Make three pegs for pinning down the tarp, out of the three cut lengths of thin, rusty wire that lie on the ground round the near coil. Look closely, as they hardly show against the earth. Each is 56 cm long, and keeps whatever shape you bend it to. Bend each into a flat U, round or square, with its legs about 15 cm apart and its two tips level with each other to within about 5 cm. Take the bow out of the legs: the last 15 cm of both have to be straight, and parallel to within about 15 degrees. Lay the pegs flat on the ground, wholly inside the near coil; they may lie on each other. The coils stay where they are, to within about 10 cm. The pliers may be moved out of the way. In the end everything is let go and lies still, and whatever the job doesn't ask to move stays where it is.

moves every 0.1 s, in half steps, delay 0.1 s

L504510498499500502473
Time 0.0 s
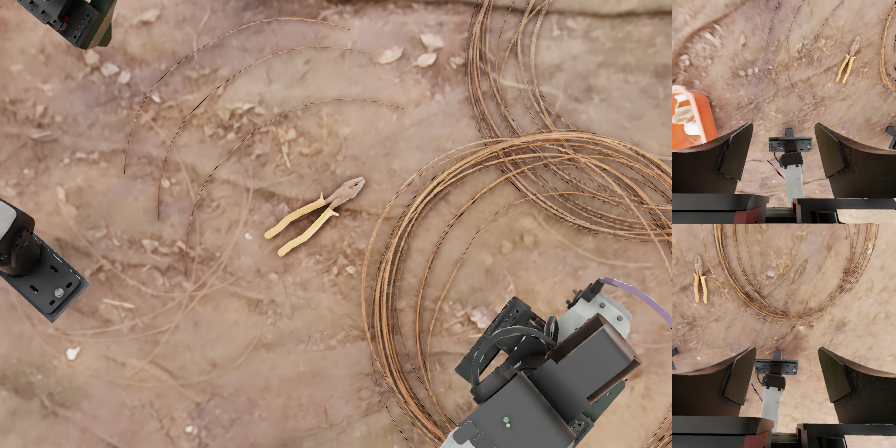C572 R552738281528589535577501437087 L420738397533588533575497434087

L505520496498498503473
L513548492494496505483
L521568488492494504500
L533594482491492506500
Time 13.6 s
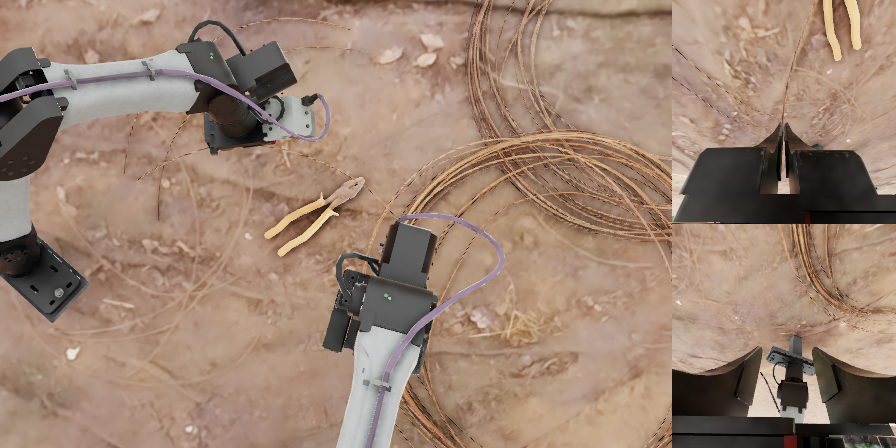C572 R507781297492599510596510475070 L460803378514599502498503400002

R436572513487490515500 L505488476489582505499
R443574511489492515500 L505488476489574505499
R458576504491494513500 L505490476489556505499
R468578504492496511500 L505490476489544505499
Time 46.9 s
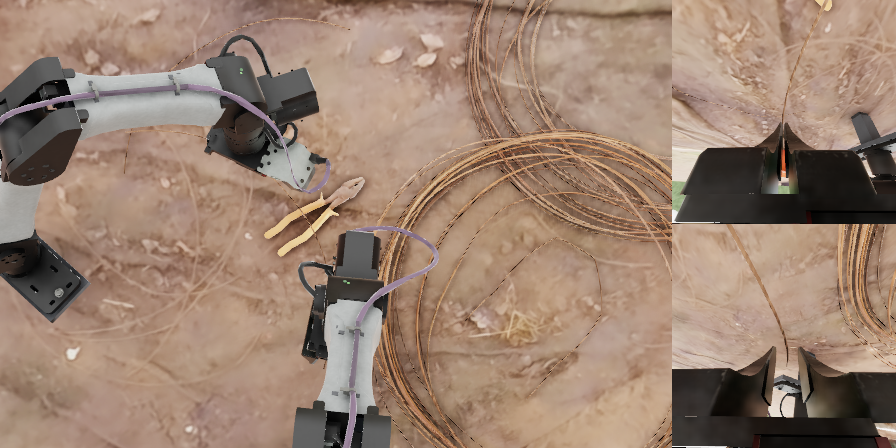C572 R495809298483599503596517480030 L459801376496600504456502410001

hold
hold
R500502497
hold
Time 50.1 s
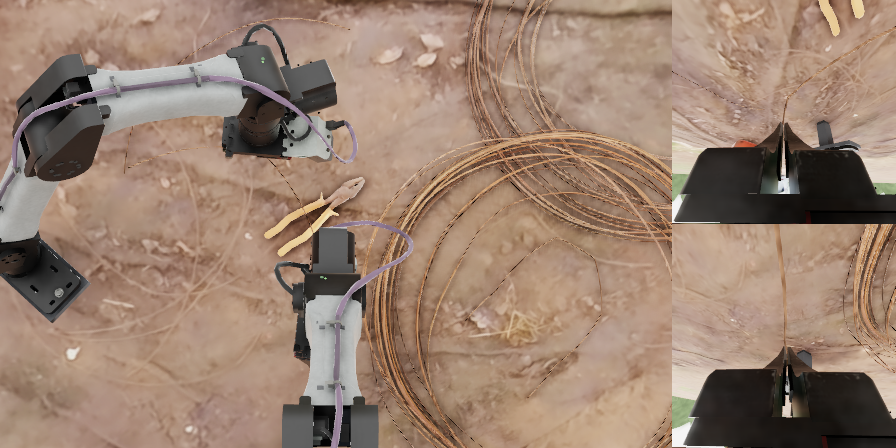C572 R491809298486599499599514490001 L461800375490599503495503400002

R490498510505500506500 L514506501499500494499
R492498511504502505500 L509502501
R494498508 L506500499
R497498508 L504498498
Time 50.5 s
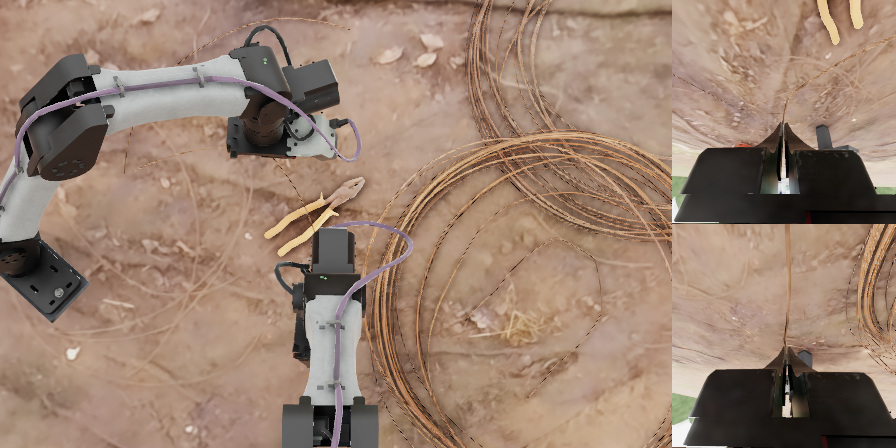C572 R490809298484599499598516491001 L463802376492600504496503400002

R498498506
R499500504
R501500506 L500498497
R502500504 L501498496
R502500504 L499498494
L499500494
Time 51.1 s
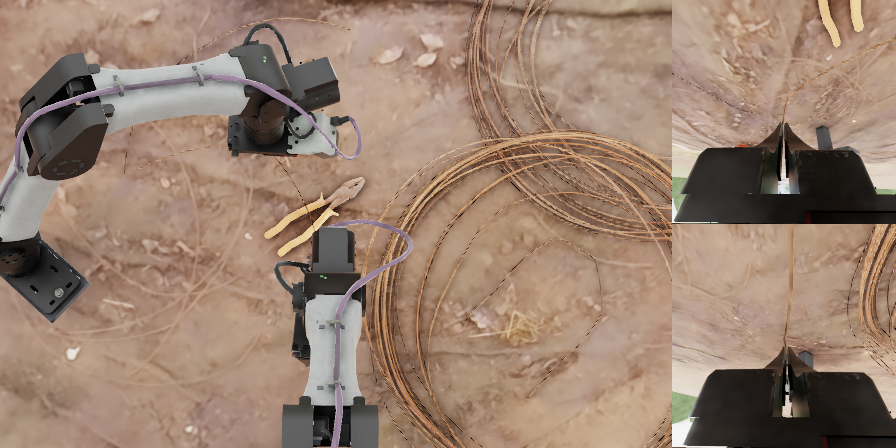C572 R490809298483599499598517491001 L464801376493600504496504400002

L498500496
L498500496
L490502493496498499540
L483502493496496499540
R506502499 L454504492494486501540
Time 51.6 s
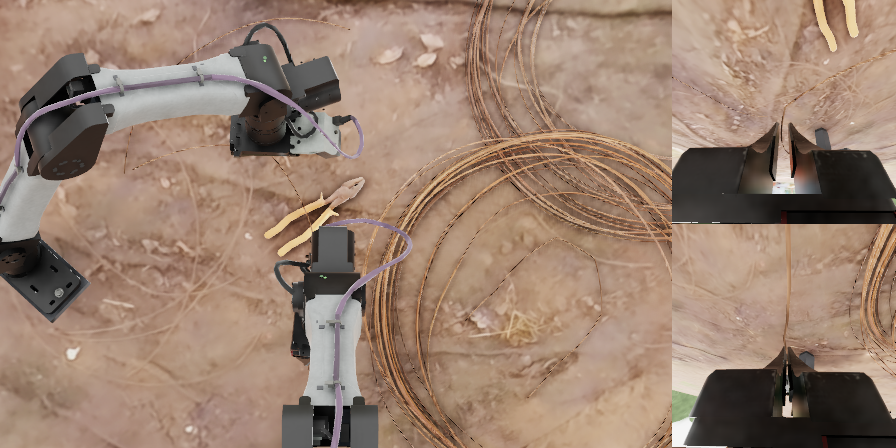C572 R488808301480598503598521493000 L468802375500600501498501400039

R517506483493504493500 L413504494493480510516
R519508474490504490500 L377500492490470510510
R518508476490504490500 L366488501489460505500
R516508475490504490500 L360486502489454502500
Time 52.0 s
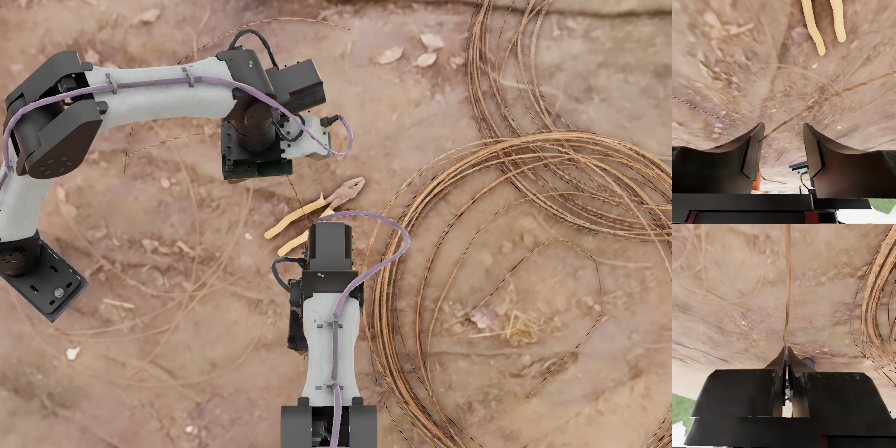C572 R488808302479598505598521494000 L457806372501600492512492401055

R515506476490504493500 L364490497487452501500
R509506477491504496500 L377496492489460502500
R507504483492502497500 L388500488489466505500
R504502491 L411498487493476507500
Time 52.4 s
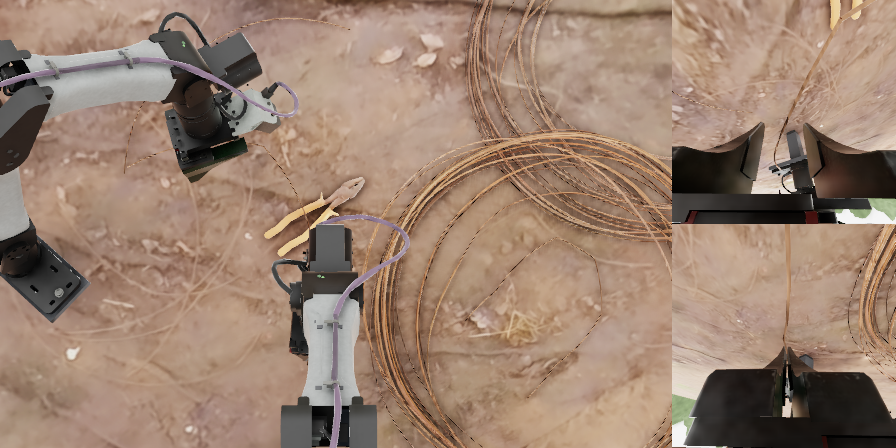C572 R489809299482598501598518493000 L442806372510598485535483408055

R502500497 L424496489496484509500
L440494491499492512500
L444494492501498513500
L447494491501500513500
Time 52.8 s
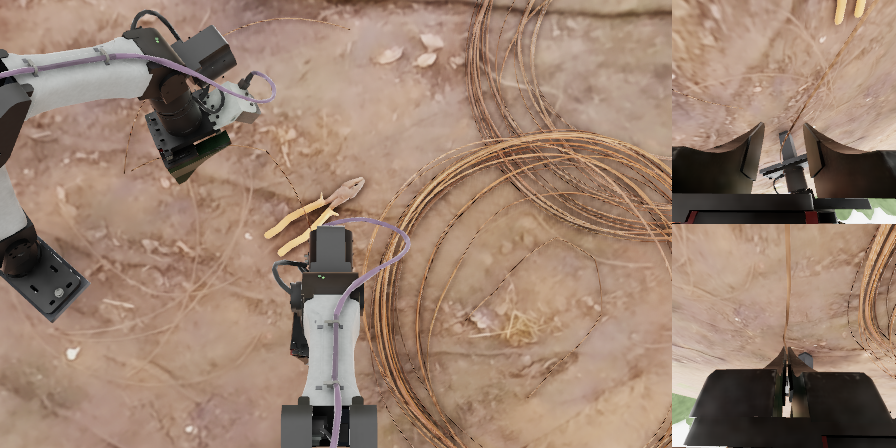C572 R489809299483599500598517492000 L440807372514598484541479411055

L445492490501500516500
L444492492501500516500
L444492492503500517500
L449492492503502517500
